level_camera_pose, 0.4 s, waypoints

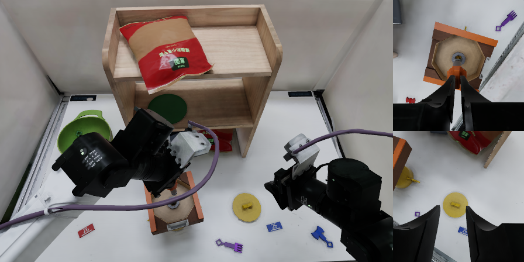R 196 552 234, -48 51 71, 83 0 56, 35. L -51 545 231, 49 82 30, 53 0 -85, 8. Camera 831, 1 83 56, 100 -2 0
R549638308452551571583500556035 L487636308549582530553500415008

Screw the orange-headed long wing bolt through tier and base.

R550637309454550573585500553036 L487636307547583529553499415000
